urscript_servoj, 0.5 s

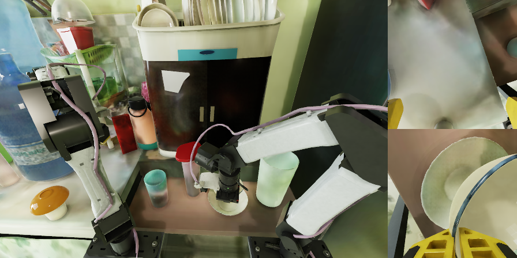R joints 57 77 38 -44 16 -25, 158 -75 123, 29 -6 -95, 94 -16 30, 3. L joints 42 93 92 -82 13 61, 254 405 289, 24 -9 -97, -35 -94 0, 94. Camera -247 -6 633, 85 8 -52, 7 -100 -4
servoj([0.9864, 1.3437, 0.6631, -0.7693, 0.2774, -0.4319]) # right
rq_move(247) # right
servoj([0.7299, 1.6161, 1.5983, -1.4315, 0.2333, 1.0705]) # left
rq_move(2) # left

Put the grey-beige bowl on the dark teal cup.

servoj([0.9848, 1.3321, 0.6646, -0.7678, 0.2993, -0.4273]) # right
rq_move(255) # right
rq_move(0) # left
